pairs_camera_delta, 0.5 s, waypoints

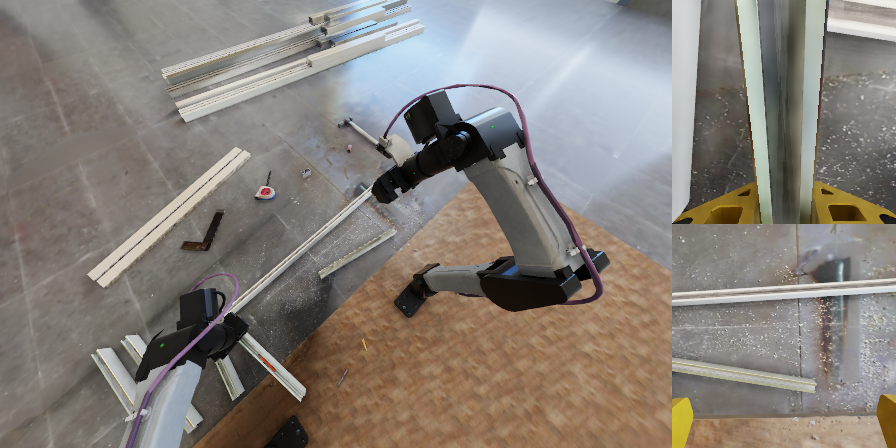R 146 -110 516, -29 10 95, 75 -59 29, 92. L -281 305 547, -9 40 91, 60 -71 37, 18. Camera 729, 0 -44 -90

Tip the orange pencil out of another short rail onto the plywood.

R: position x=+0 y=+1 z=+0 rotation rx=+0.2 ry=-0.2 rz=-0.1 grip=+1 | L: position x=+4 y=-22 z=-47 rotation rx=+10.5 ry=-13.9 rz=+3.2 grip=-18
